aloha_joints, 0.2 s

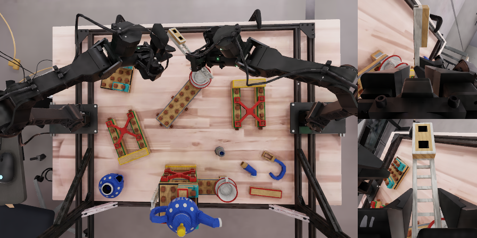R joints -29 103 69 -3 -9 45, 217 -1 159, 23 77 -60, 45 -63 -63, 31. L joints 34 88 61 -10 13 83, 220 69 194, 25 -77 -59, 44 -45 78, 23. Camera -2 8 850, 0 5 -100, 0 -100 -5
[0.596, 1.544, 1.059, -0.167, 0.230, 1.456, 0.28, -0.502, 1.793, 1.201, -0.051, -0.163, 0.780, 0.39]

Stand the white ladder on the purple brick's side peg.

[0.574, 1.556, 1.191, -0.308, 0.216, 1.419, 0.65, -0.469, 1.696, 1.121, -0.055, -0.134, 0.878, 0.21]
